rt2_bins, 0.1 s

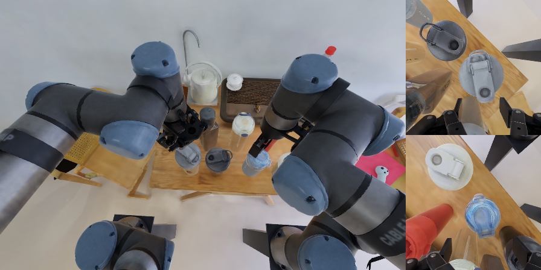R 310 -168 224, 0 0 -100, -76 65 0, 87. L 309 98 246, 0 0 -100, -69 72 0, 58. Camera 71 -2 752, 45 6 -89, 6 -100 -3

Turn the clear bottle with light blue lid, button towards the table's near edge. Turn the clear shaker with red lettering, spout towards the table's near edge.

0 128 128 127 128 128 130 0 127 128 128 128 128 129 87
